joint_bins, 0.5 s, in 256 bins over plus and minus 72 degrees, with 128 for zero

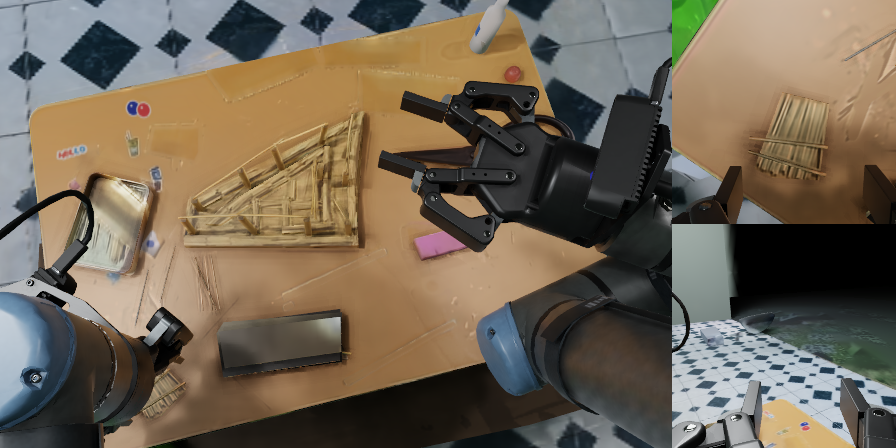R joints -76 -126 -123 70 135 -1, 550 -112 240, 52 85 0, 85 -52 0, 49. L joints -92 -94 -129 -46 90 -44, 410 157 52, 0 0 -100, 66 -75 0, 70. Camera 344 -20 722, 28 -5 -96, -18 -98 0

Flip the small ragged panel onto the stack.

128 128 128 128 128 128 144 129 123 125 135 128 129 203
